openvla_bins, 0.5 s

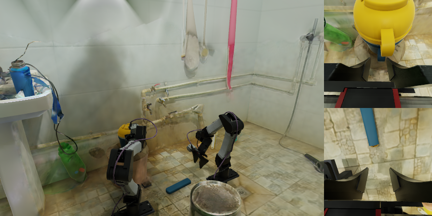R 252 393 1480, -52 85 4, -41 -29 87, 68. L -189 240 1316, -43 5 90, 89 -13 43, 51. Camera 958, 0 -95 -32

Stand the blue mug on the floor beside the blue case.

128 128 128 128 128 128 199 128 128 127 127 127 129 147
